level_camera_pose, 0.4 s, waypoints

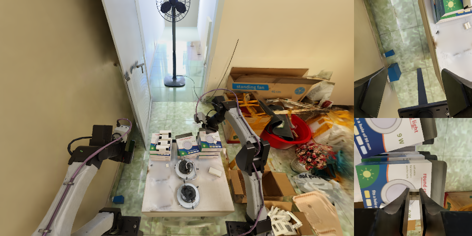R 182 677 536, -51 85 11, 1 -12 99, 15. L -258 613 345, 16 78 61, 96 2 -28, 85. Camera 837, 0 72 69, 100 0 0
R545669384449585511501488599015 L435653336516578561596502472085

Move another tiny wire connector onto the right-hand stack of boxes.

R546669381449586505499493600000 L436652335518576562596500472086
